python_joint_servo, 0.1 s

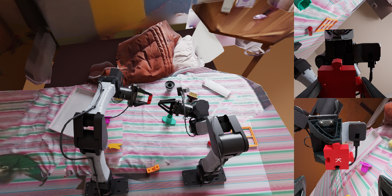R joints 1 95 24 81 -66 62, 318 -67 202, 38 92 7, 58 -18 -79, 81. L joints -12 111 91 -63 71 -57, 341 -5 217, -15 -93 -33, 71 -34 61, 43. Camera -95 31 943, 52 -4 -85, -11 -99 -2
right.servo_j([0.024, 1.666, 0.423, 1.410, -1.145, 1.075])
right.gripper.move(0.081)
left.servo_j([-0.212, 1.940, 1.591, -1.098, 1.232, -0.994])
left.gripper.move(0.043)

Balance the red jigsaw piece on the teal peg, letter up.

right.servo_j([0.078, 1.694, 0.467, 1.406, -1.104, 1.071])
right.gripper.move(0.082)
left.gripper.move(0.037)
